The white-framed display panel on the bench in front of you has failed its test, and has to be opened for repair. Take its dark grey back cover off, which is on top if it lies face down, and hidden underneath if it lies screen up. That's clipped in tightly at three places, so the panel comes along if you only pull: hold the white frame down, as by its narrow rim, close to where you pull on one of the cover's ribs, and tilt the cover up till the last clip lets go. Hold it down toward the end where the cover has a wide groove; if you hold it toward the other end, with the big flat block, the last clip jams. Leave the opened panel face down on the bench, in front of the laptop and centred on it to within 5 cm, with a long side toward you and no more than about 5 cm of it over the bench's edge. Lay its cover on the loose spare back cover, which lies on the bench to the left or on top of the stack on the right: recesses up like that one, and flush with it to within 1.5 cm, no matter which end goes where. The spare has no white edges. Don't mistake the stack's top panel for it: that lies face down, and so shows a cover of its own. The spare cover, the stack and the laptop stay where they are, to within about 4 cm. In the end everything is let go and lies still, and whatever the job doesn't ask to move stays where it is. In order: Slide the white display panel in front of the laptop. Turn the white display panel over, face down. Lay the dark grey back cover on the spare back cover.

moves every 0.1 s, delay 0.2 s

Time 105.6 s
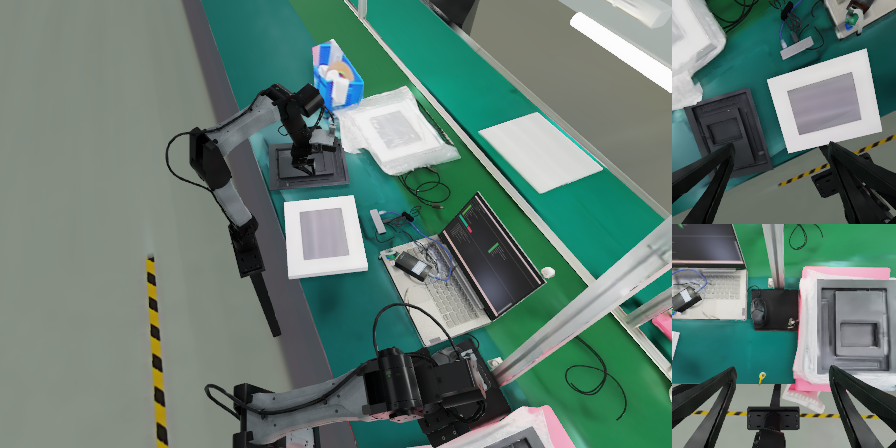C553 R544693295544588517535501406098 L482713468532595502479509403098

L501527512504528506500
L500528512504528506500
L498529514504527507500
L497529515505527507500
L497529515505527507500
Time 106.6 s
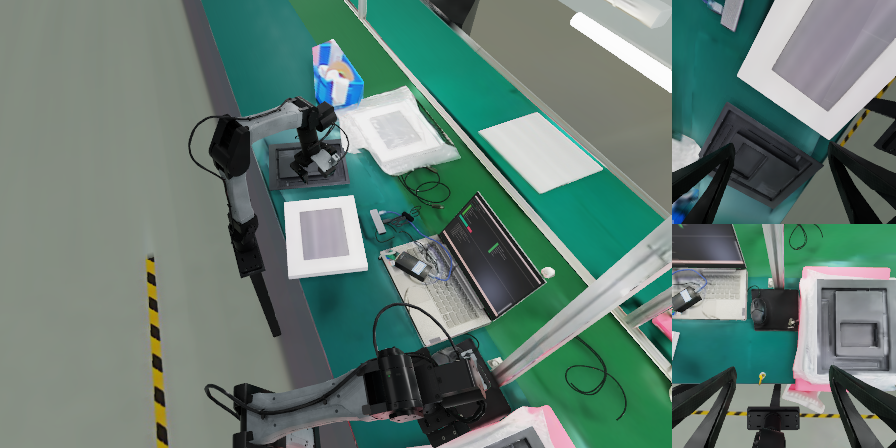C553 R544693295544588517535501406098 L481735477512599496422507438098

L495525510503519507500
L497521508502516505500
L498518506502513504500
L498516505501511504500
L498514504501509504500
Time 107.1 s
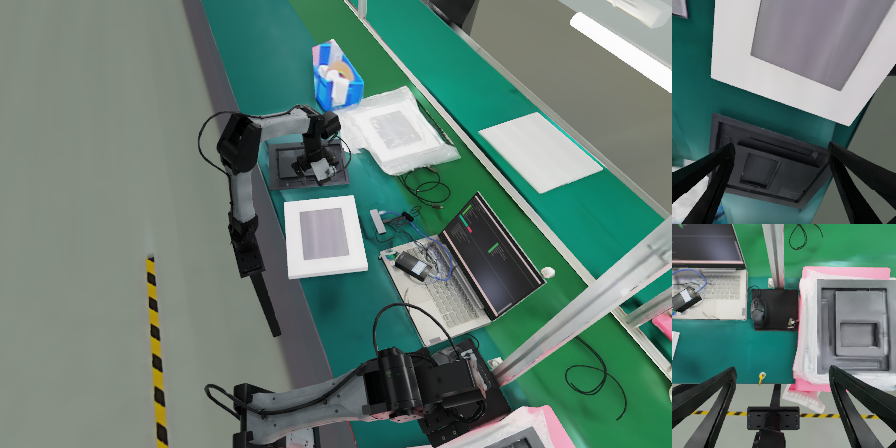C553 R544693295544588517535501406098 L480744481505600498410503457098

L499513503501508503500
L499513503501507503500
L499513503500507503500
L499513503500507503500
L499510502500505502500
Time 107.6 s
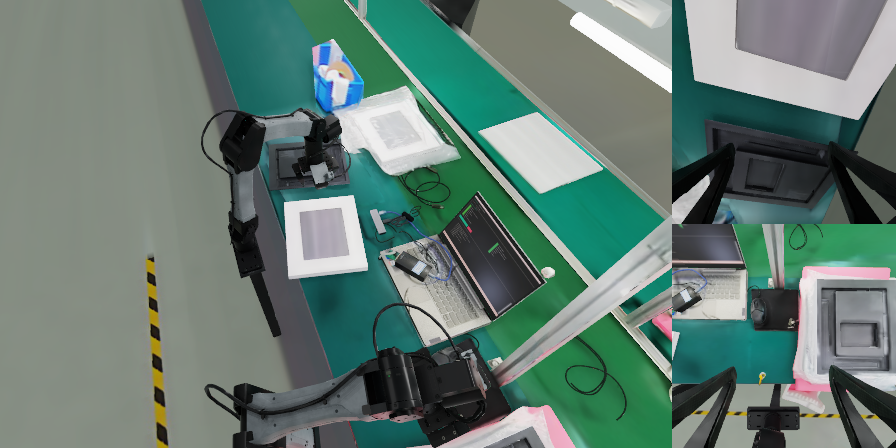C553 R544693295544588517535501406098 L480748482501600499407501464098

L500507501500504501500
L500505500
L500504500
L500504500
L500503501
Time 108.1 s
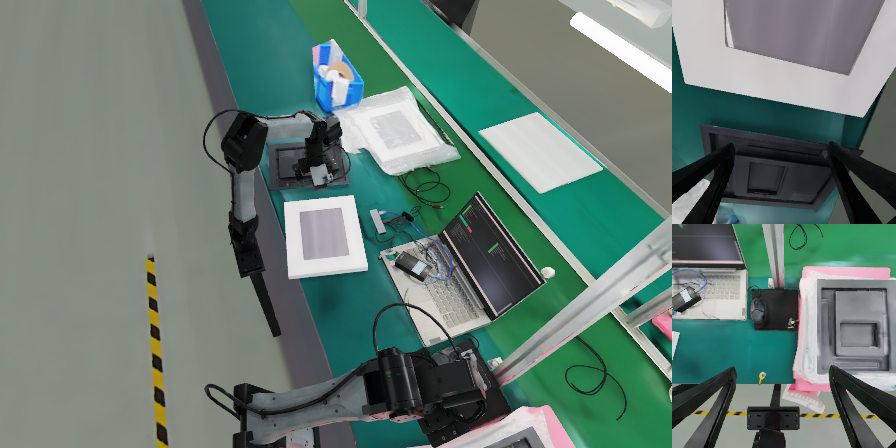C553 R544693295544588517535501406098 L480750482500600499405500468098

L500503501
L500503500
hold
hold
hold
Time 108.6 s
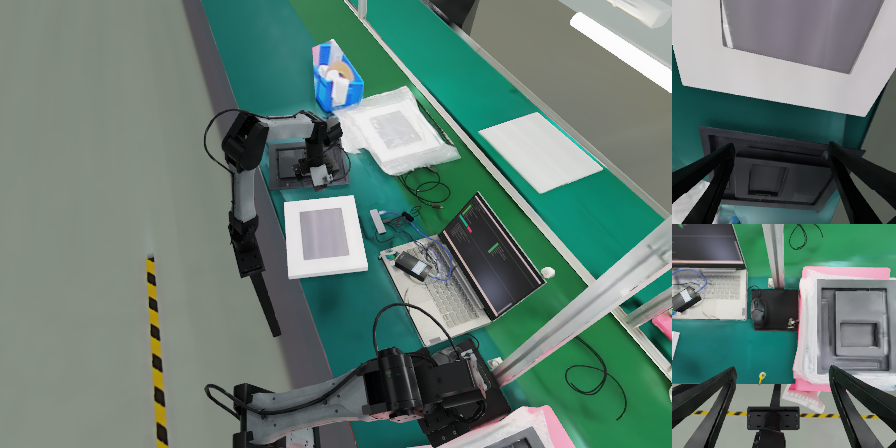C553 R544693295544588517535501406098 L480750482500600499405500469098

hold
L503513500
L505523500
L502522498
L502519496
L504515498
L504515497
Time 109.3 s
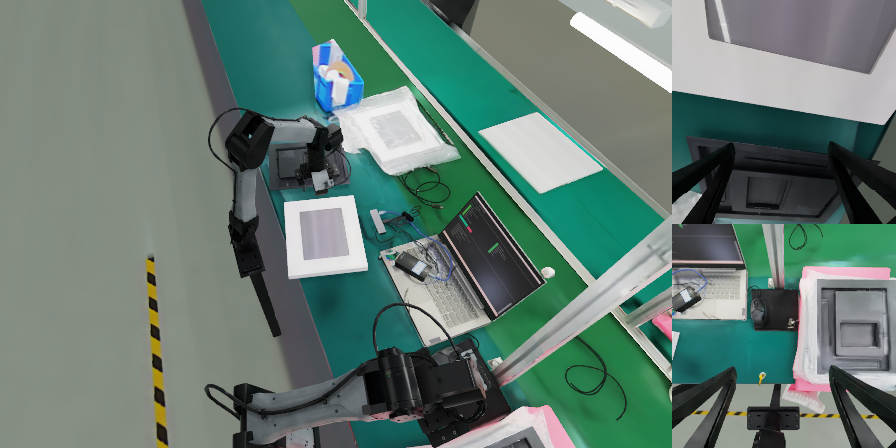C553 R544693295544588517535501406098 L481758483500600499405500469098

L502511497
L503509497
L503508498
L503509498
L502509497
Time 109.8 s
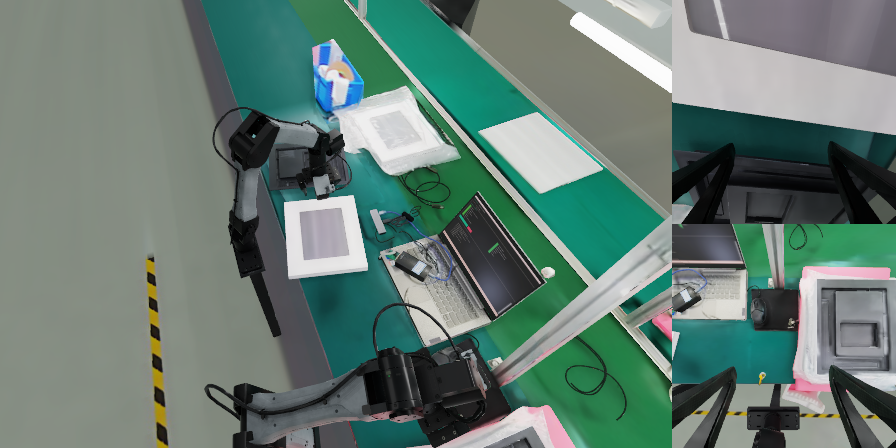C553 R544693295544588517535501406098 L482763483500600500404500470098

L502506498
L502505497
L503505498
L502504498
L501503498
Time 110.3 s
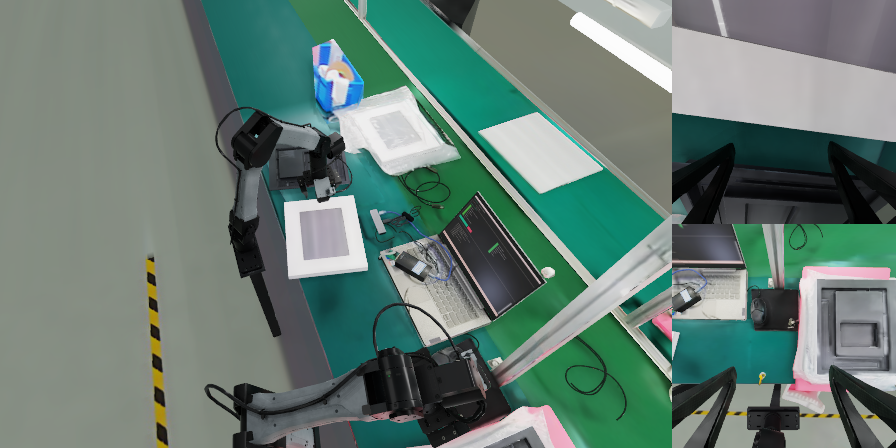C553 R544693295544588517535501406098 L482766483500600499404500471098

L502501498
L502500498
L502500498
L502500498
hold
hold
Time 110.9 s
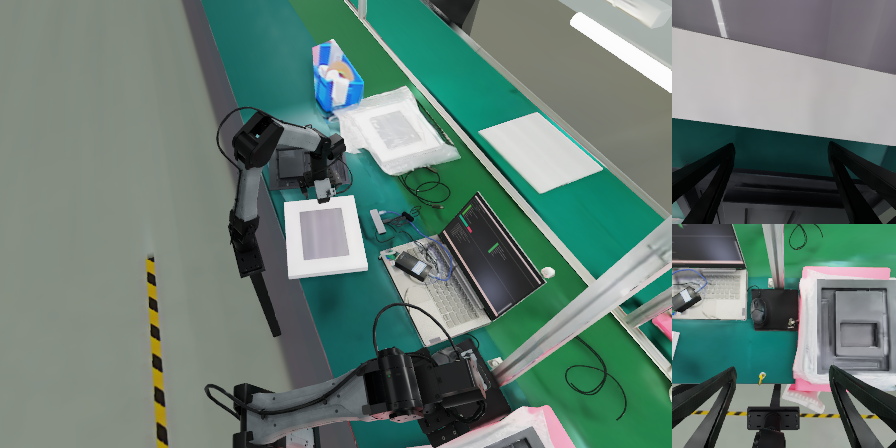C553 R544693295544588517535501406098 L482766483500600499405500470098

L501499492500501500500
L501499484500503500500
L502500475499505500500
L503497468497506498500
L505498456493507497500
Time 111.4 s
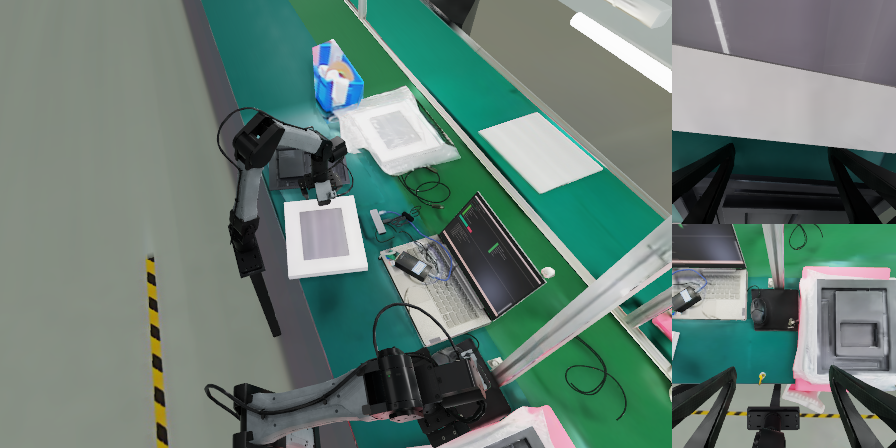C553 R544693295544588517535501406098 L483767481498600503404499472098

L507498444489508496500
L509500437487508495500
L510500433485507494500
L510502443484504494500
L509500440482503495500
